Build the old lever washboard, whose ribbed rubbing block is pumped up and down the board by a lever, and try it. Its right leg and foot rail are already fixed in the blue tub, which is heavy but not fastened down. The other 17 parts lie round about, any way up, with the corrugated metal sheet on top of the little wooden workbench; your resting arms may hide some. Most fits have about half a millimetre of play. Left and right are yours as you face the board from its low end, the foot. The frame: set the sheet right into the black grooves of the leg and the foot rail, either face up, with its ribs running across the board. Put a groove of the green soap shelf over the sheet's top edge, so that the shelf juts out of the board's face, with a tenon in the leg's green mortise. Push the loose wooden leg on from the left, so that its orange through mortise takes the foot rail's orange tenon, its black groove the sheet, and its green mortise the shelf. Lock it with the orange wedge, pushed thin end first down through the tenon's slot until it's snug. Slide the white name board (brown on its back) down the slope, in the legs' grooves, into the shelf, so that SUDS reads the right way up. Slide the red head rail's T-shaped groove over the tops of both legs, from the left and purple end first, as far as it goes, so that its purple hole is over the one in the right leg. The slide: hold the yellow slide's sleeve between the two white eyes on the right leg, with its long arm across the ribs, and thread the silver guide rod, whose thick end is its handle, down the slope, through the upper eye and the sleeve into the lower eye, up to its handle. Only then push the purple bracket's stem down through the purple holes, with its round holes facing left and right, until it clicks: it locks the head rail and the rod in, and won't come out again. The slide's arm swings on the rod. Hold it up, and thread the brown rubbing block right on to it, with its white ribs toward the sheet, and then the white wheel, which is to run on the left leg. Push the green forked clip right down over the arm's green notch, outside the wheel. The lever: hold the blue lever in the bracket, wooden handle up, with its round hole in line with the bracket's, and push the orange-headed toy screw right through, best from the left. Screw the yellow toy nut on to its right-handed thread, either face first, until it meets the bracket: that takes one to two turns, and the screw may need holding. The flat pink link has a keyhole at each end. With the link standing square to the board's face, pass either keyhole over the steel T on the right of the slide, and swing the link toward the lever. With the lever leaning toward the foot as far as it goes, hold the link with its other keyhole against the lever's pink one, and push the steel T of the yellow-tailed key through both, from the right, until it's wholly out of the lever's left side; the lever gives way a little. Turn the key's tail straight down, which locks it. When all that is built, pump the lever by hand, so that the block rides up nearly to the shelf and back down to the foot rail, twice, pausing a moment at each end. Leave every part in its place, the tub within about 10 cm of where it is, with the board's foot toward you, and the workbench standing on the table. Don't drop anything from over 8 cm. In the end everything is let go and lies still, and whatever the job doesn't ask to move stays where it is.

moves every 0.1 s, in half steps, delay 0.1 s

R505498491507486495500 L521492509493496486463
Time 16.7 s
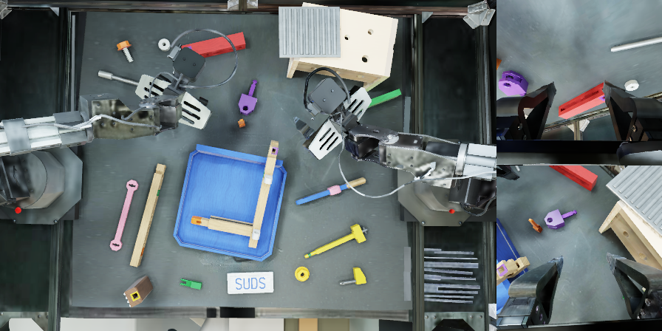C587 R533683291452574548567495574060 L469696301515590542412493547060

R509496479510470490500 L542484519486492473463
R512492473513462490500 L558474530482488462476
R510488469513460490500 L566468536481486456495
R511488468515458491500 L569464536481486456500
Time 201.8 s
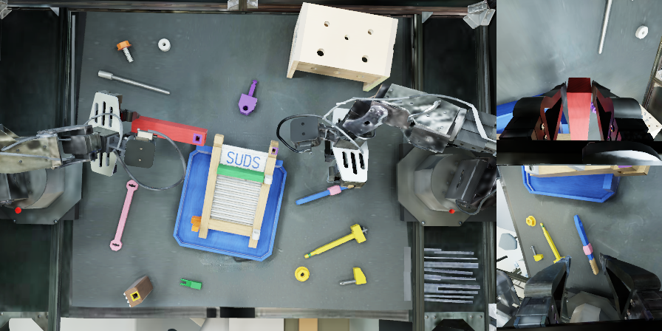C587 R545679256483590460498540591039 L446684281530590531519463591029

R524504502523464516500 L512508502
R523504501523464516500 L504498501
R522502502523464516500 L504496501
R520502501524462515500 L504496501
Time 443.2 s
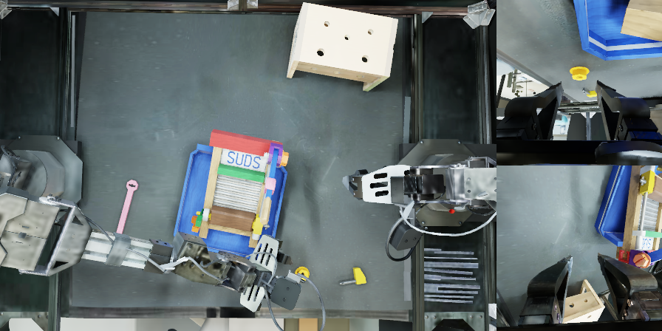C587 R554676252462592500408462493034 L527702199566572477533500594041

hold
hold
hold
L516514493
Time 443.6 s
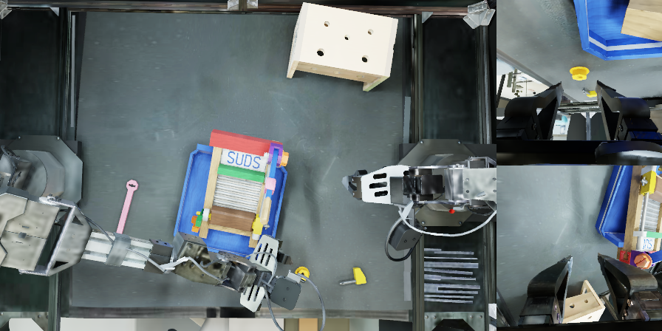C587 R554676252462593500408462493034 L527702199566572477533500594041

L529526490
L532542490
L523548491
L515536494
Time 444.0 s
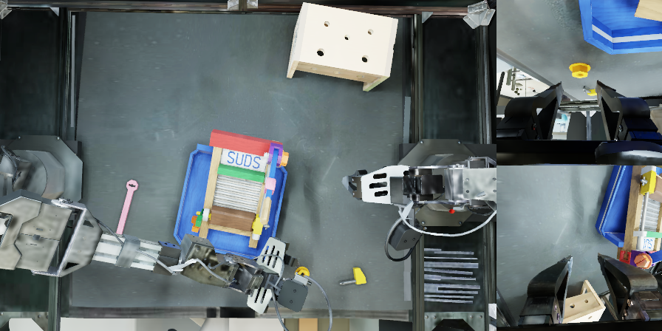C587 R554676252462593500408462493034 L532704197567571476533500594041

L512532495
L512530495
L511532496502498501500
L510532498
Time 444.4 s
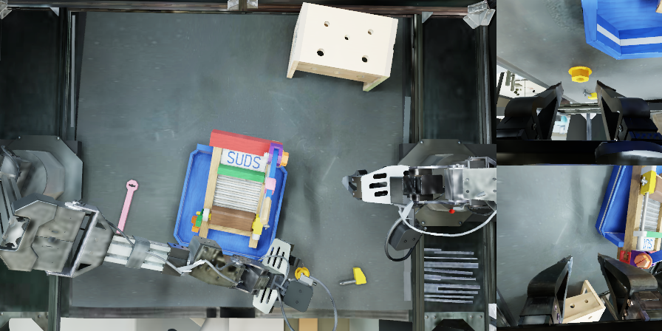C587 R554676252462593500408462493034 L534706196567571477532501595041

L510530498
L509530495
L509526495
L505524497
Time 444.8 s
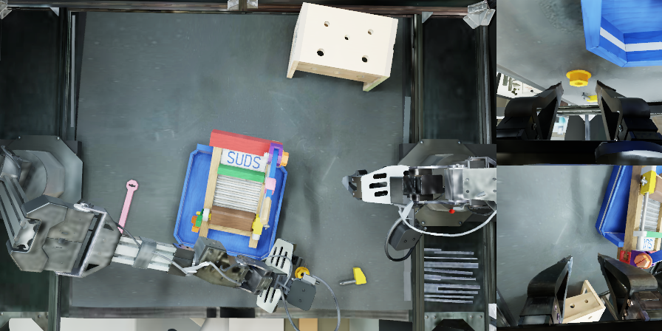C587 R554676252462593500408462493034 L536709196568570477531500595041

L501518498
L498516499
L497520500
L497520500
L497518500
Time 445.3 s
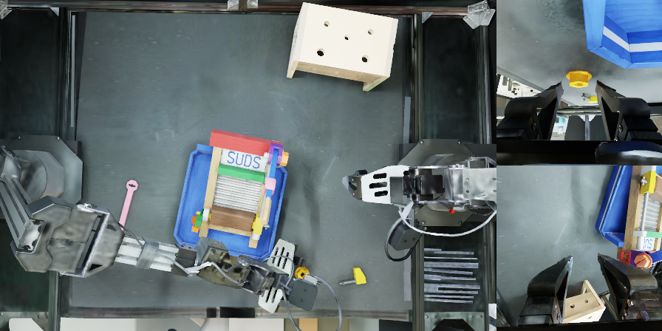C587 R554676252462592500408462493034 L537710196567570477531500595041

L497512500
L498508499
L498506499
hold
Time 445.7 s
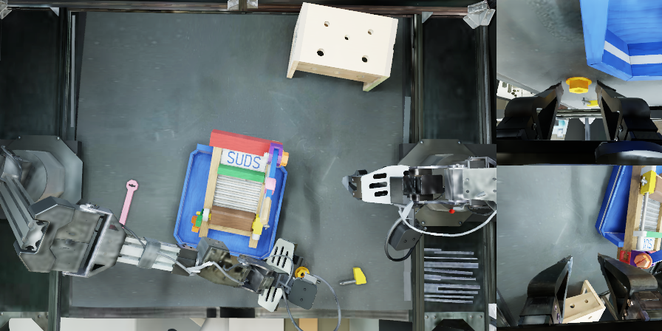C587 R554676252462592500408462493034 L536711196567571478531500595041

hold
hold
L498500499500500500460
L500500500500500500460
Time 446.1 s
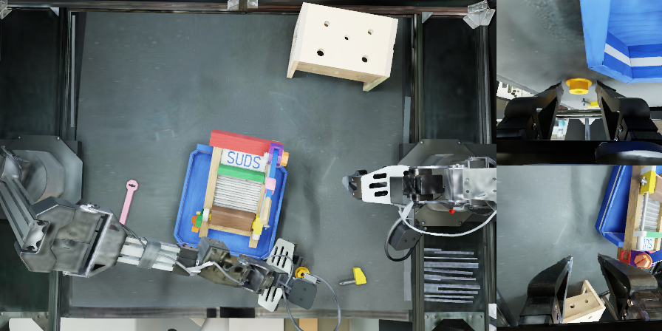C587 R554676252462592500408462493034 L536711196567571478531500595027

L500500500500500500473
L499500502499500502478
L499502502500500503478
L499500502502500501478
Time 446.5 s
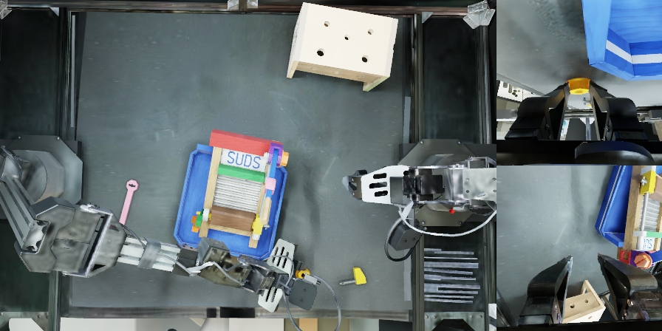C587 R554676252462592500408462493034 L537711195567571477532500595023

hold
hold
hold
hold
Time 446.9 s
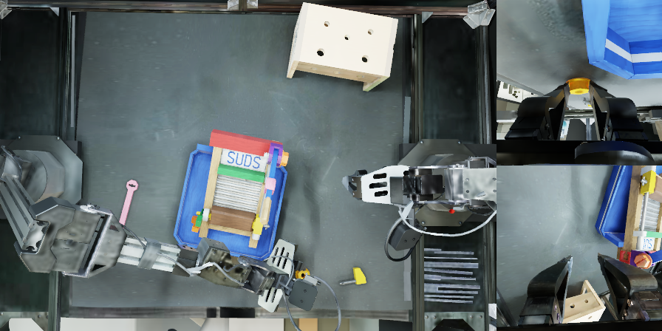C587 R554676252462592500408462493034 L536711195566571478532500595023

hold
R473472498496504515507 L493472499496498502490
R447444498493508531507 L487444500495496503490
R431422496490512541500 L468424497485492503490
R426410496488514547500 L453412495477488502490
R426406496485514547500 L437414492469482503490
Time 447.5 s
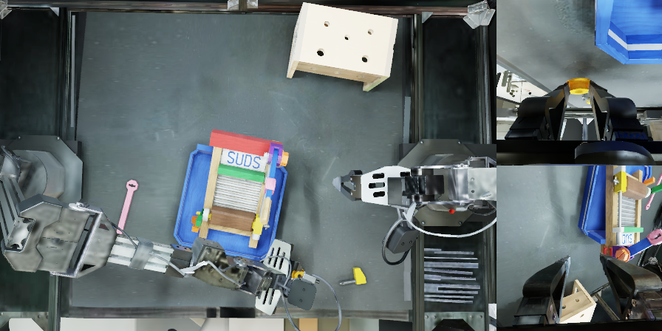C587 R545668251446584497416446500041 L531704196564573476527508596023

R430404497485514547500 L429418491465478505490
R436402499483516546500 L425418493462476502490
R440402500483516546500 L423414496462476500490
R445398501480514546500 L422402504464480494490
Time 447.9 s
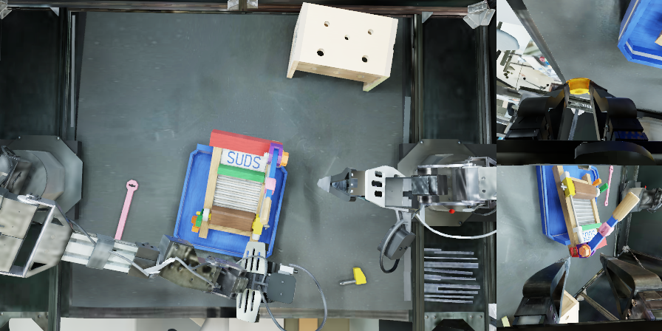C587 R534654250427568496432427512041 L518692195566570471511529595023

R449396499480514546500 L420394509466484488490
R455396502479514548500 L422386519472488480490
R459396503479512548500 L426382525477490474490
R465396502479510548500 L435382532481490466490
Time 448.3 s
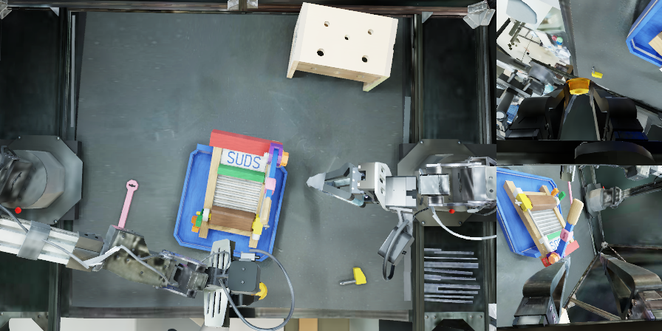C587 R526640250412547495453415526041 L505673197574557465507545589023

R471396504478510546500 L441382537484490463490
R477396507479510548500 L456392544481486466490
R481396508482508547500 L465406549477482471490
R488400508488508550500 L479434550471478482490
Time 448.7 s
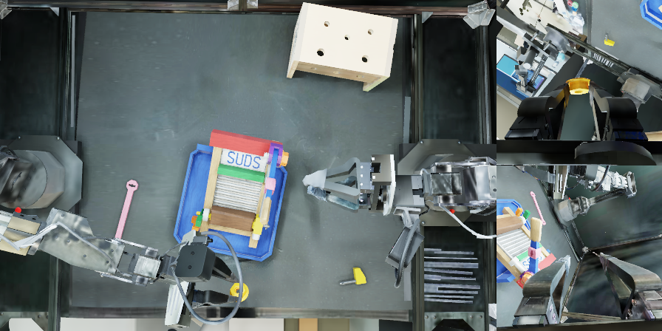C587 R522626250403523495477410538041 L497653204586536465511554583023

R495404509489506551500 L491452552468476489490
R503418513488506550500 L503472554464472497490
R508434512486506545500 L507482555464472499490
R514452511481504542500 L508494550462474502490
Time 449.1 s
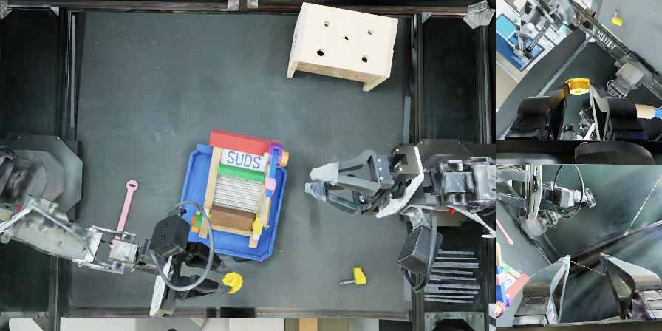C587 R521613252400495498504410544041 L496645211592526472502571571023

R517466514474504538500 L509498552463474504490
R520486516468502536500 L511504553465472505490
R522502518467500535500 L511506553465472505490
R522532521464500528500 L511510553464472506490
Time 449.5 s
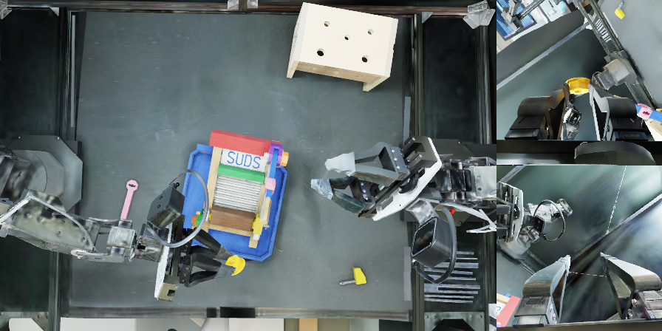C587 R524610254404474502523423559041 L497644219596522481490585551023

R521554522464502525500 L511514556464472506490
R515572523467502515500 L512516551468474505490
R510578519474502507500 L512518549473478504490
R509578518477502502500 L511522543478480505490
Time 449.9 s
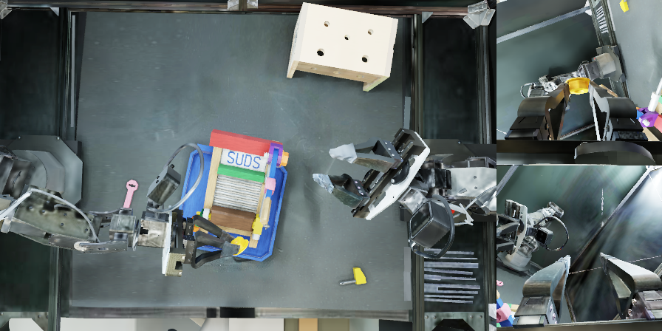C587 R526621257407466509530438573041 L498644226597521490482594529023

R504580514483502499500 L510528542481480508490
R501580511485500496500 L510532539481480508490
R501584508486500491500 L510532542479480506490
R502556507489500494500 L507528532488486505490
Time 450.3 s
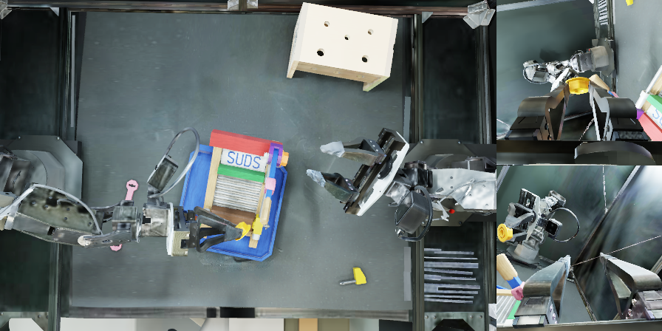C587 R526636259406470513529445579041 L499646232597522498478597513023

R502558507494502492500 L509530533488484505490
R499568507493502489500 L509534536486482507490
R499580507491502485500 L508536540482480506490
R501558506493500489500 L507528532488486505490
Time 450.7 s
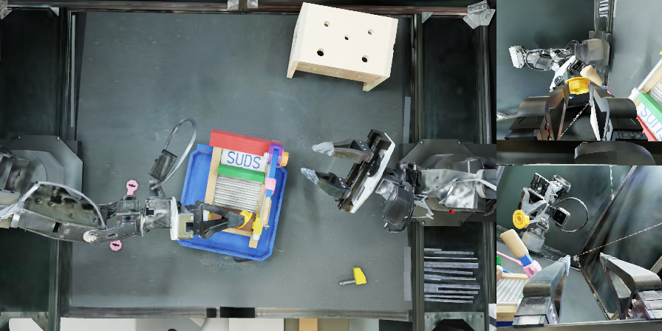C587 R525648261404477515526447581041 L500648237597524504476597500023

R502558504495500488500 L508530535488484505490
R502568504496502486500 L508534538486482507490
R501580506494502482500 L507536542482480506490
R502558504495502488500 L506530533488484505490
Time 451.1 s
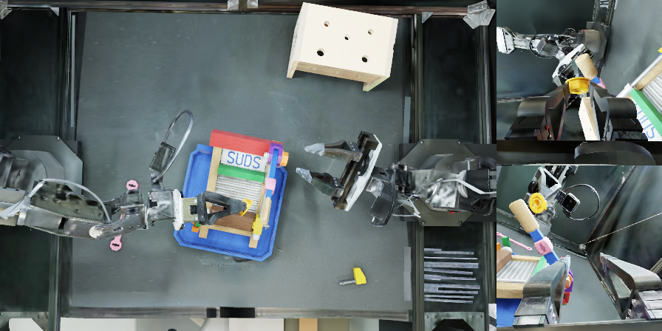C587 R525660262402486517521447582041 L501651242596527511475596487023

R503558503496500486500 L507530532489484504490
R505566504497500485500 L508534535488482505490
R505580504497502482500 L507538542484480507490
R505556504497502487500 L506530533488484505490
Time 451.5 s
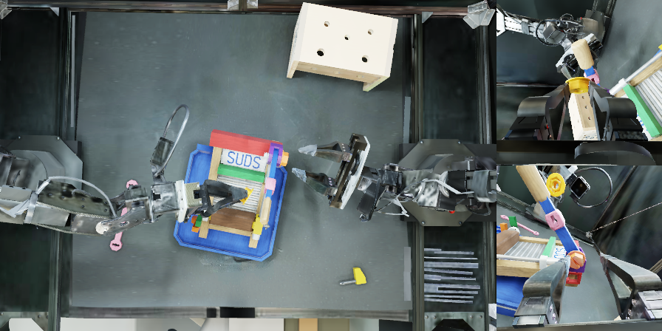C587 R525672262402497517517447583041 L501655247594530517475594476023

R506526502498500493500 L508534540483478505490
R506504499 L511540550479472504490
R506500499 L512550559473466504490
R504498501 L511552563473464504490
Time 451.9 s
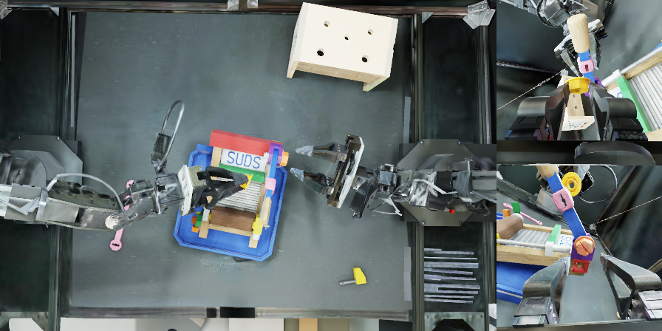C587 R525675262402500518515447584041 L502660254590535526478589459023

R504496501 L509538543483476505490
R504498501 L509536536486480504490
R503496503 L513536531487482503490
R503496503 L512538533489482504490
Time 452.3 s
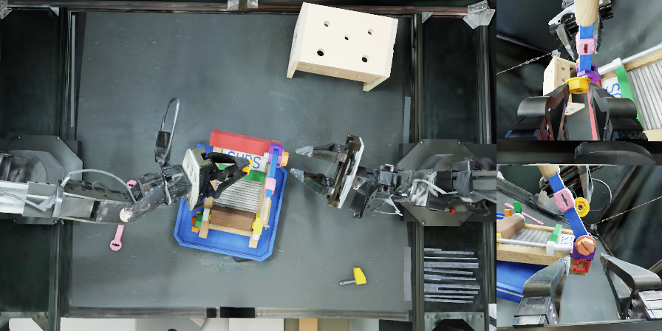C587 R525676262402500517515448584041 L503666260585540534483583446023

R503494503 L510532529492484504490
R502496501 L512528523495488503490
L513524519497492503490
L515522517499494502490
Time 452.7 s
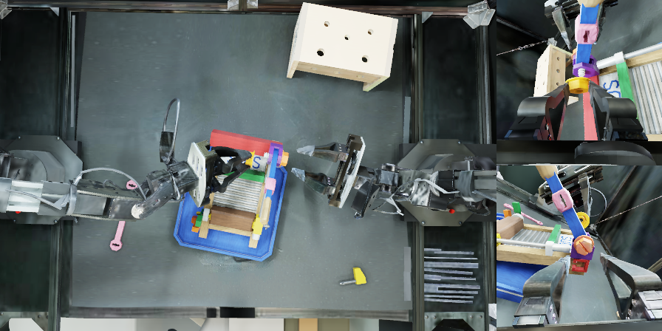C587 R525675262402500518515448584041 L504670263582542538486580441023

L513520516499494502490
L513520516
L514520514500496503490
L513518513
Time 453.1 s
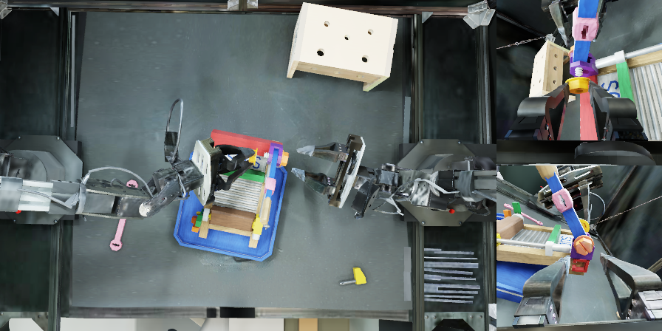C587 R525675262402500518515448584041 L505673264581543539487579440023

L507512511
L506510508
L504508508
L504508508
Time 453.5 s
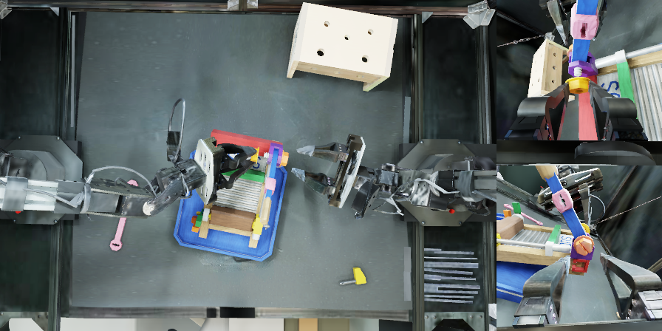C587 R525675262402500518515448584041 L506673264581544539487578439023

L504506508
L504506508
L502506507
L502504504
hold
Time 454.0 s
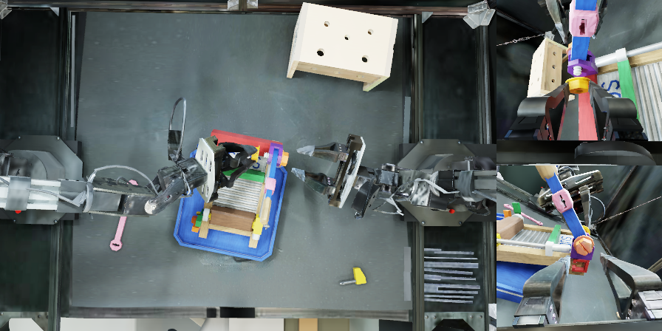C587 R525675262402500518515448584041 L506674265581544540487579440023

hold
hold
R493500502521502496500 L504500498
R488502505542502493500 L508500499498500499490
R488500505579500485500 L510498498
